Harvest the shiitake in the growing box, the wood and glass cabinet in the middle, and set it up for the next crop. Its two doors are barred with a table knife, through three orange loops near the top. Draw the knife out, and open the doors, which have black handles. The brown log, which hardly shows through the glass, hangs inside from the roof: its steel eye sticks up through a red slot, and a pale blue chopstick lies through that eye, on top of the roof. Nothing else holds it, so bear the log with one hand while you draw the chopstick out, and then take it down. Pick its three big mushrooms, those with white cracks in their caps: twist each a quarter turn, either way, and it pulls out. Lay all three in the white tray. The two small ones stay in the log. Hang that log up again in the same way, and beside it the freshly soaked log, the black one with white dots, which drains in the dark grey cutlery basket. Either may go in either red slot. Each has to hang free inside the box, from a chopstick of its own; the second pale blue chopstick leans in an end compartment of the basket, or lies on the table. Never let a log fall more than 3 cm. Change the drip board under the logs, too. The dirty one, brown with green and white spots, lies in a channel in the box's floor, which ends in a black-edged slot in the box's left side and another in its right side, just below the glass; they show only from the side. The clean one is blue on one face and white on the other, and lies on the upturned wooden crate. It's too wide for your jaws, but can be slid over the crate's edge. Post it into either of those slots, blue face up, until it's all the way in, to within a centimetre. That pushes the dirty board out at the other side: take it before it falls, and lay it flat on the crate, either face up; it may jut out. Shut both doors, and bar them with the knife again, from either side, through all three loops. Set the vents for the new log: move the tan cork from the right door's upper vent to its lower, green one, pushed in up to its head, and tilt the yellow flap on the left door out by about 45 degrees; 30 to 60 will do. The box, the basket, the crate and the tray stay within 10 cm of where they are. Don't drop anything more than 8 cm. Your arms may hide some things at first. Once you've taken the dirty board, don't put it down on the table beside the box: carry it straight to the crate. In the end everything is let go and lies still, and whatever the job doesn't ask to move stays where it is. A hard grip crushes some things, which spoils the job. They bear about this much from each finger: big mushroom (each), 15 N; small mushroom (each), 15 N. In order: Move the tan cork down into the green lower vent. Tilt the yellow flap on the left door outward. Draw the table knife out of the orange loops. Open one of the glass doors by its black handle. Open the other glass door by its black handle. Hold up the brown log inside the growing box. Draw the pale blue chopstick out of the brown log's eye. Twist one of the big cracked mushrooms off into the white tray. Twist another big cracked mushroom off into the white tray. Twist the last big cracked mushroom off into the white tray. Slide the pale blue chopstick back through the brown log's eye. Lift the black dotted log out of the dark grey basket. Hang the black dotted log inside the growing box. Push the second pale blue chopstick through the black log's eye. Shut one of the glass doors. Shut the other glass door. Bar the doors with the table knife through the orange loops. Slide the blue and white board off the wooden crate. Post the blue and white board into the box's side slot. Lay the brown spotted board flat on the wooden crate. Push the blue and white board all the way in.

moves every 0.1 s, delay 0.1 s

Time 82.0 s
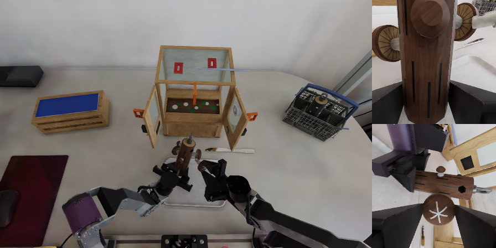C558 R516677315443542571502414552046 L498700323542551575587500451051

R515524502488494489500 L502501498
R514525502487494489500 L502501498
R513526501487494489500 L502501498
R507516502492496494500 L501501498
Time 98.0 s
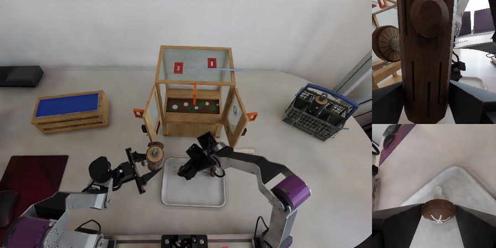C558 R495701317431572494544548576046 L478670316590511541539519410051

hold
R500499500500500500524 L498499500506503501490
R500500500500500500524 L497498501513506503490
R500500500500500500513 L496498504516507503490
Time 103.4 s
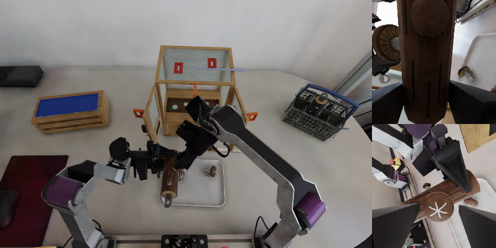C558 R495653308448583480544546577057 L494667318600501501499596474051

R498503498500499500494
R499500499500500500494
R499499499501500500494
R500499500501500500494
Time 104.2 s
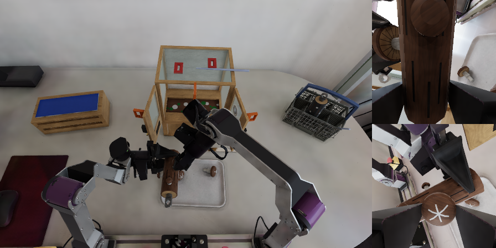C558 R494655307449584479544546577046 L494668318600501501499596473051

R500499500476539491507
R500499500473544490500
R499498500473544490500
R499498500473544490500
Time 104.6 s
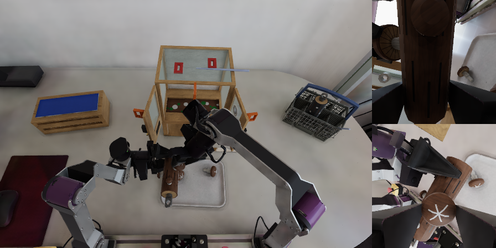C558 R494656307449583479580555523046 L494668318600501501499596473051

R499498500473544490500
R500499500473544490500
R500499500473545490500
R500499500485525494500
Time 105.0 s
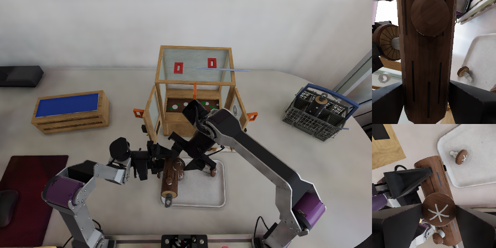C558 R494656307449583479577534445046 L494668317600501501499596473051

R499499500497504499500
R504492502
R508486503
R511481504
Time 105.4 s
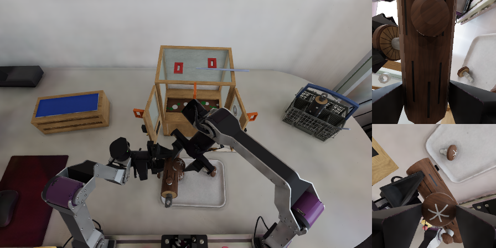C558 R495655307449584478570525434046 L495667318600501501499596473051

R513477505
R510482504 L498504500
R505489503 L498505500
R501496500 L492498495
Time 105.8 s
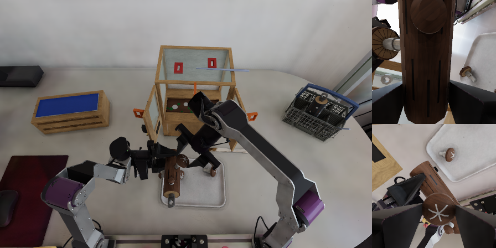C558 R498650308449583478570525433046 L495667318600501501500597474051

R500498500 L486491490
R500498500 L486485503
R500498500 L490482519
R504512502503502500500 L488484512
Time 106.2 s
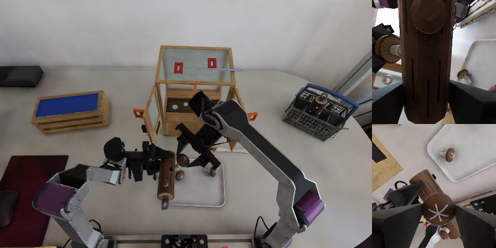C558 R498650308449583478570525433046 L491664317600501500499596472051

R508527504505504500500 L484487494
R511533503503504498500 L483491484
R512534502503505498500 L490495490
R512534503504505499500 L496498497
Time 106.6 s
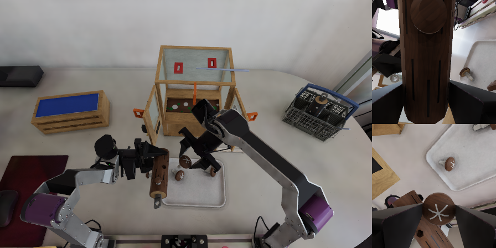C558 R500659310449585486567529432046 L485660315600501501499596473051

R512533502503505498500
R512534503503505498500
R511535503503505499500
R511534503503505498500
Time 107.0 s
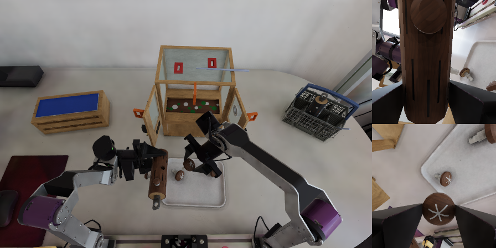C558 R504672313450586494563532429046 L485660315600501501499596474051

R511534503503505498500
R511534503504505499500
R512533502503505498500
R508520500501503499500
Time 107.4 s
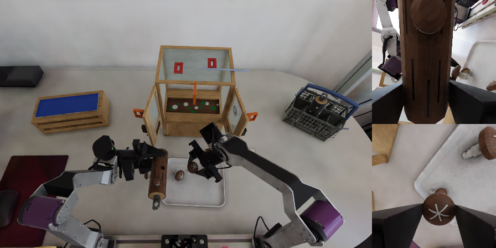C558 R508686315452588503559535427046 L485660315600501501499596474051

R504517500501502500500
R503517502
R504519501500502499500
R504517500
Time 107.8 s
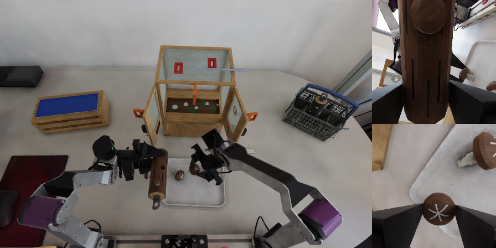C558 R510692315452588506557536426046 L485660315600501501499596474051

R502510500
R501508500
R500508501
R500509501
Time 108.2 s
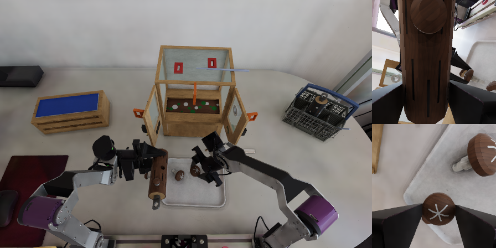C558 R510697315453588506557536426046 L485660315600501501499596474051

R501508500
R501508500
R501508500
R500506500
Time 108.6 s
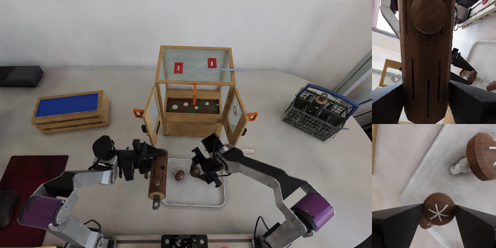C558 R510700316453588506557536426046 L485660315600501501499596474051

R501503500
R501503499
R501503499
R501503499
R501503499
R501503499
R501503499
R501503499
R501503499500500499520 L503501500494496498490
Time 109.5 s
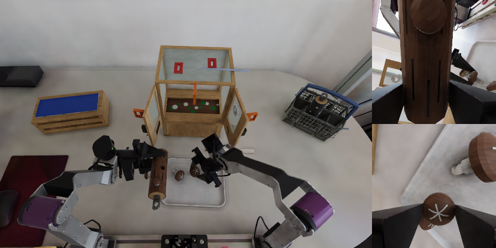C558 R510700316452588507556537426046 L485660315600501501499596474051

R501503499500500499520 L507501500488491497490
R500501499500500500511 L509504497487490496490
R499498501 L510504494486490496490
R503483500 L510505495486490497490
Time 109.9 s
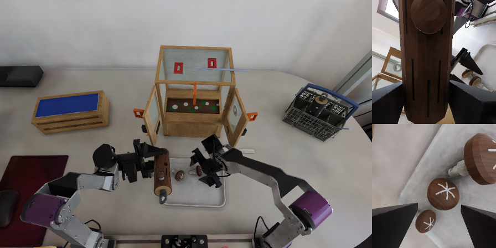C558 R511701316454588506557535426065 L486660316599497515509590458051

R508469499 L510503495486491497490
R505472502 L507500495492495498490
R505470503504500503500 L507500495493495497490
R511467497503500502500 L508500498489492496490
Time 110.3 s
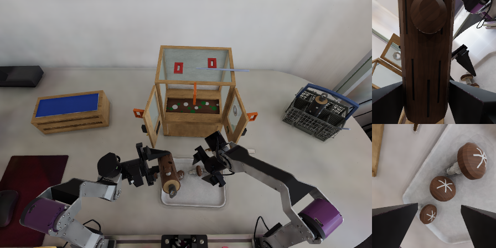C558 R514694315455589506556534425065 L489662316596497528518581445051

R508472498503500502500 L507500496493495498490
R513477494507501504500 L507498496495496498490
R522481487510502506500 L508498499493494497490
R529480482512503506500 L509499499492495496490
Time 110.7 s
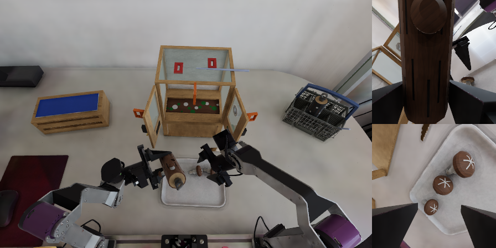C558 R519686313453587512554539426065 L491663316592498538527573437051

R519485488509502505500 L507498498496498497490
R518484489509501505500 L508498500496497497490
R523482487511502506500 L510498504494494496490
R529479484512503506500 L512499504493494495490
